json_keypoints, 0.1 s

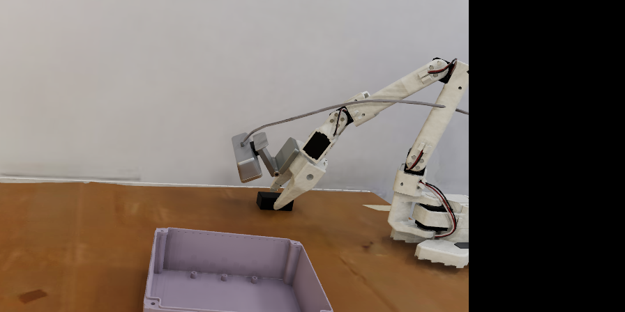R 158 -135 20, 35 -26 -90, 18 96 -20, 39. Camera 440 501 273, -29 -91 -28, -95 26 14
{"arm": {"points": [116.6, -104.8, 128.3, 152.9, -163.8, 26.0, 163.3, -107.2, 14.0]}}

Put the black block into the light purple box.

{"arm": {"points": [116.3, -104.6, 128.0, 156.2, -145.1, 21.9, 159.7, -125.9, 17.7]}}
